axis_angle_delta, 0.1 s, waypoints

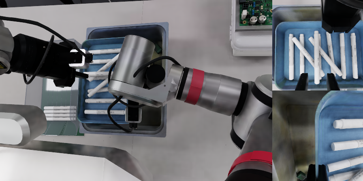R 238 12 153, -2 23 -97, -4 97 23, 2. L 274 143 240, 1 -42 -91, -100 -3 0, 28. Camera 134 -186 856, 13 26 -96, 7 -96 -26

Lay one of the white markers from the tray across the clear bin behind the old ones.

right position: 0.2 1.8 0.1; rotation: 0.13 -0.95 0.30 0.5; gripper: 0.0
left position: 0.3 2.0 0.0; rotation: 0.55 0.38 0.74 0.5; gripper: 2.8
